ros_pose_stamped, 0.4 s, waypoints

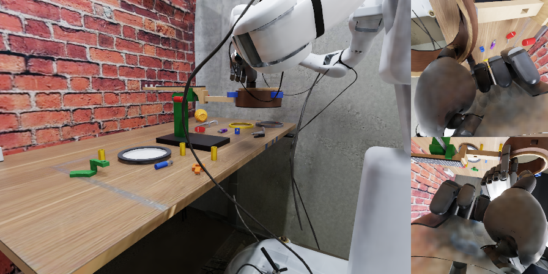R 397 -102 349, 3 49 -87, -57 -70 -42, 95, tips -81 -110 227, -78 -230 224, -30 -140 134, -6 -137 139, 10 -146 127. L 367 -30 211, 3 -2 -100, 70 -72 3, 13, tips -55 159 215, -55 182 216, -28 153 120, -7 157 116, 12 161 110. Camera 28 820 242, 52 -83 -22, -85 -53 0
right_pose: {position: {x: 0.3971, y: -0.1024, z: 0.3493}, orientation: {x: -0.921, y: 0.295, z: 0.063, w: 0.246}}
right_gripper: {position: 0.0950}
right_thumb: {thumb_x: -0.0808, thumb_y: -0.1099, thumb_z: 0.2272}
right_index: {index_x: -0.0777, index_y: -0.2296, index_z: 0.2241}
right_middle: {middle_x: -0.0296, middle_y: -0.1398, middle_z: 0.1343}
right_ring: {ring_x: -0.0060, ring_y: -0.1370, ring_z: 0.1394}
right_little: {little_x: 0.0096, little_y: -0.1465, little_z: 0.1271}
left_pose: {position: {x: 0.3674, y: -0.0297, z: 0.2106}, orientation: {x: 0.926, y: 0.376, z: 0.008, w: 0.015}}
left_gripper: {position: 0.0126}
left_thumb: {thumb_x: -0.0547, thumb_y: 0.1595, thumb_z: 0.2147}
left_index: {index_x: -0.0549, index_y: 0.1819, index_z: 0.2163}
left_middle: {middle_x: -0.0280, middle_y: 0.1533, middle_z: 0.1197}
left_ring: {ring_x: -0.0075, ring_y: 0.1570, ring_z: 0.1163}
left_little: {little_x: 0.0119, little_y: 0.1612, little_z: 0.1100}

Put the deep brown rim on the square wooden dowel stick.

right_pose: {position: {x: 0.3973, y: -0.1025, z: 0.3497}, orientation: {x: -0.921, y: 0.294, z: 0.062, w: 0.247}}
left_pose: {position: {x: 0.3693, y: -0.0292, z: 0.2103}, orientation: {x: 0.924, y: 0.382, z: 0.010, w: 0.016}}
left_gripper: {position: 0.0346}
left_thumb: {thumb_x: -0.0605, thumb_y: 0.1498, thumb_z: 0.2182}
left_index: {index_x: -0.0587, index_y: 0.1910, index_z: 0.2187}
